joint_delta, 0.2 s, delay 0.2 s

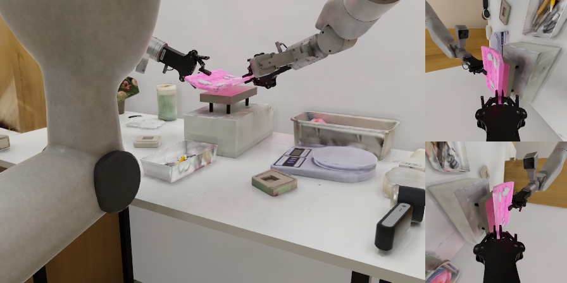R joints 77 45 -102 -72 -36 -46 -16, 497 -42 188, 12 90 -41, -4 42 91, 6. L joints -78 52 103 -83 31 -37 11, 488 84 188, 27 -87 -41, -3 42 -91, 6. Camera -434 -532 325, 81 52 -28, 54 -84 0

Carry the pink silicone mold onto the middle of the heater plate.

R492471502553485487475494 L508478499539505495513494
